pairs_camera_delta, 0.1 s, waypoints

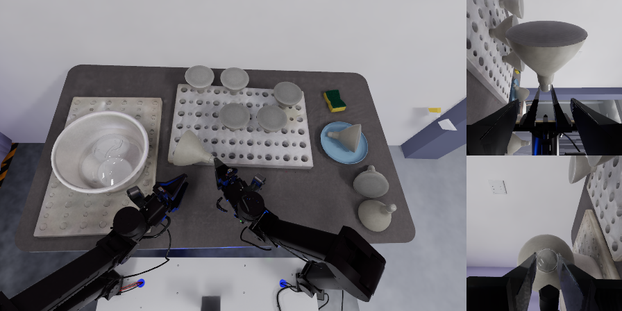R -51 23 777, -51 -79 34, -8 44 90, 23. L -141 76 746, 65 -66 37, 7 -44 -90, 62. Camera 925, 7 -44 -90

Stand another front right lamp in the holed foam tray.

R: position x=-1 y=+1 z=+1 rotation rx=+0.2 ry=+0.2 rz=-0.8 grip=-23 | L: rotation rx=+0.0 ry=-0.2 rz=-0.3 grip=+1
